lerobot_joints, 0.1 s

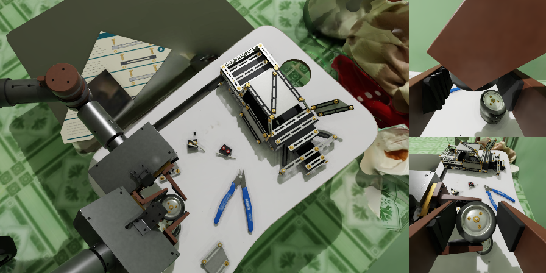R joints -7 93 125 84 22 -59 -40, 539 -37 130, 74 17 -65, 22 -97 0, 47. L joints -112 -103 97 -63 -81 54 92, 539 -30 102, 21 -97 -7, -98 -21 0, 48. Camera 570 -114 719, 14 26 -96, 87 -50 -1
{"right_j1.pos": -6.8, "right_j2.pos": 92.8, "right_j3.pos": 125.5, "right_j4.pos": 84.4, "right_j5.pos": 21.9, "right_j6.pos": -58.7, "right_j7.pos": -40.3, "right_grip.pos": 66, "left_j1.pos": -111.9, "left_j2.pos": -102.9, "left_j3.pos": 96.9, "left_j4.pos": -62.9, "left_j5.pos": -80.5, "left_j6.pos": 53.7, "left_j7.pos": 92.2, "left_grip.pos": 66}

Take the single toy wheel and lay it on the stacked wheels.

{"right_j1.pos": -6.8, "right_j2.pos": 92.8, "right_j3.pos": 125.5, "right_j4.pos": 84.3, "right_j5.pos": 21.9, "right_j6.pos": -58.7, "right_j7.pos": -40.4, "right_grip.pos": 50, "left_j1.pos": -111.9, "left_j2.pos": -102.9, "left_j3.pos": 97.0, "left_j4.pos": -63.0, "left_j5.pos": -80.3, "left_j6.pos": 53.7, "left_j7.pos": 91.9, "left_grip.pos": 54}
